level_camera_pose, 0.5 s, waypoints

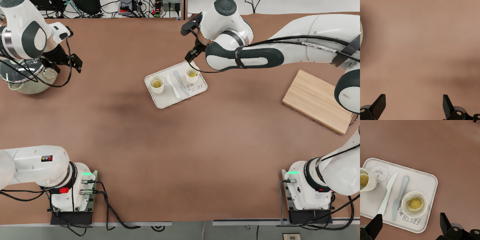R 66 814 641, -20 95 24, 74 -1 67, 89. L -494 799 546, 0 100 0, 100 0 1, 89. Camera 1040, -1 93 37, 100 1 0
R517703410480595524574499567089 L376700387500600500600500501089

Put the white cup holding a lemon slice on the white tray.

R518705410481596522573499568089
